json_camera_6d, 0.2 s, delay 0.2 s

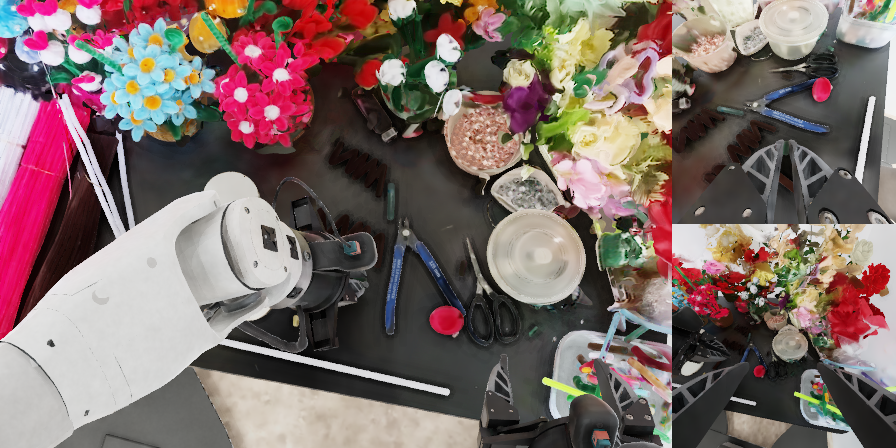R 188 131 886, 0 -62 79, 100 4 4, 82. L 20 58 1044, 49 15 86, 15 96 -25, 6. Camera 1059, 0 -26 -97
{"right": {"position": [0.188, 0.131, 0.886], "rotation": [0.057, -0.785, -0.617, 0.998, 0.044, 0.037], "gripper": 0.082}, "left": {"position": [0.020, 0.058, 1.044], "rotation": [0.861, -0.254, -0.441, 0.153, 0.956, -0.252], "gripper": 0.006}}

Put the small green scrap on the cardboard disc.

{"right": {"position": [0.188, 0.131, 0.886], "rotation": [0.057, -0.785, -0.617, 0.998, 0.044, 0.037], "gripper": 0.082}, "left": {"position": [0.013, 0.057, 1.038], "rotation": [0.852, -0.280, -0.443, 0.183, 0.951, -0.248], "gripper": 0.000}}
